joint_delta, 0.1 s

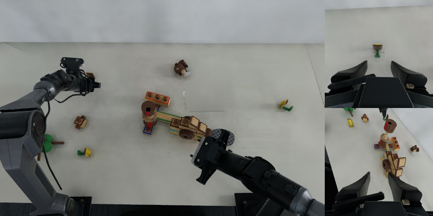R joints 47 59 -24 3 18 -22, 180 -105 150, 45 47 -76, 85 -47 22, 45. L joints 4 117 -70 -22 20 30, 468 315 56, 48 -6 -87, -11 -99 1, 61. Camera 2 2 849, 42 1 -91, 1 -100 0

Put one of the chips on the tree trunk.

L503504495499487505501
